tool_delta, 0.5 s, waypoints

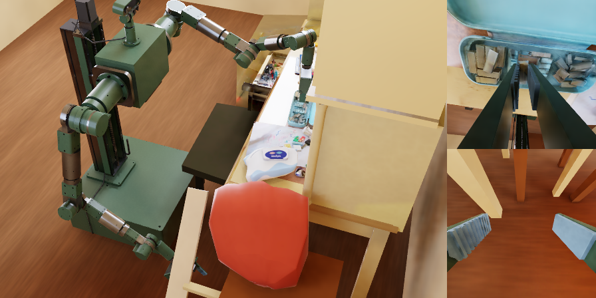R -101 1864 1162, 67 70 -25, -35 -1 -94, 86. L 319 1258 1631, 0 100 0, -14 0 -99, 11. Base. Camera 1308, 0 69 73, 100 0 0

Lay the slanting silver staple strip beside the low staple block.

R500500499500501500500 L503493500500500508492 B500500500
